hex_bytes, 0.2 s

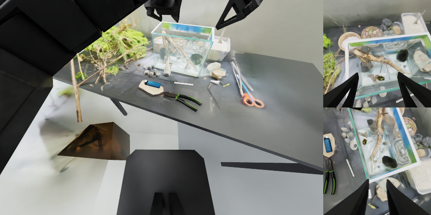R 206 120 410, -41 85 34, 59 -4 81, 30. L 28 125 483, 36 74 57, 89 -8 -46, 70. Base. Camera 326, 0 86 51, 100 0 0

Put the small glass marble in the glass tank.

8147CF80683081A7FBB127D67E97C67F87EB8164A8800800800
